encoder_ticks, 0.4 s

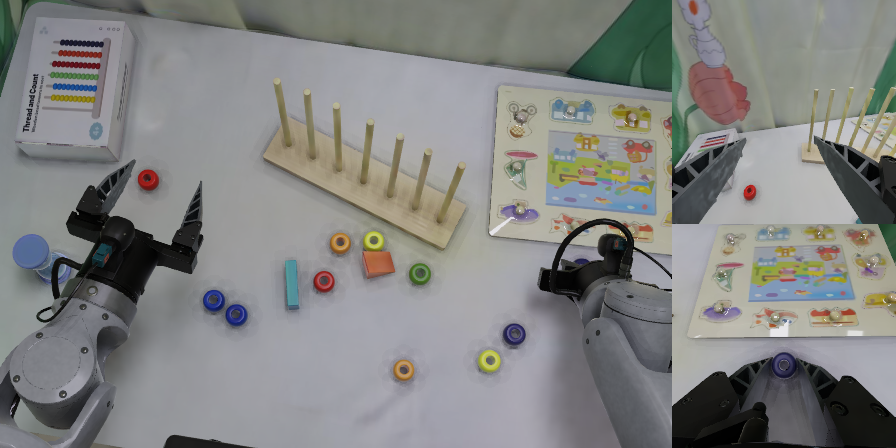R joints -102 -36 73 -104 72 39 -28, 385 -320 14, 50 0 -87, 0 -100 0, 27. L joints 137 -64 -92 -135 -19 11 8, 359 199 199, 96 -14 -26, -15 -99 -3, 78. Camera 81 -39 1092, 28 4 -96, 16 -99 0
890,1644,2877,864,2868,2488,1733,27,3609,1317,1004,512,1833,2171,2139,78

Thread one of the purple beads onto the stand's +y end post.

876,1656,2897,829,2895,2501,1707,0,3609,1317,1004,512,1833,2171,2139,78
